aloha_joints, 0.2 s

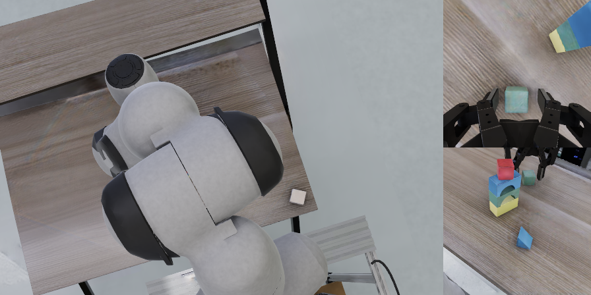R joints 18 15 -7 -151 -5 159 105, 387 72 28, -10 -8 -99, -72 69 1, 54. Camera 46 40 1364, 19 -6 -98, -29 -96 0
[0.323, 0.259, -0.118, -2.633, -0.089, 2.776, 1.841, 0.63]

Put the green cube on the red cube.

[0.325, 0.267, -0.122, -2.638, -0.092, 2.811, 1.853, 0.63]
